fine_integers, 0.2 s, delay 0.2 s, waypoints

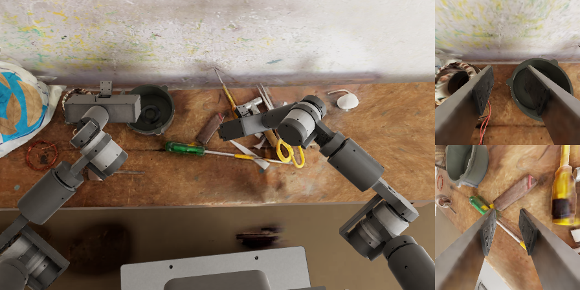R 500 -68 73, 19 55 -81, 31 -82 -48, 29. L 605 213 130, 64 -5 -77, -9 -100 -1, 38. Camera 76 0 1195, 33 -3 -94, -10 -100 0
49959,-6846,7282,-25388,-3356,-3719,2858,60508,21314,13025,29322,-1425,10646,3814

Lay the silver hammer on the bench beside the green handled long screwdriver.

56672,-15647,6748,-29488,-5340,-5268,2803,60472,21321,13004,29445,-1352,10420,3822
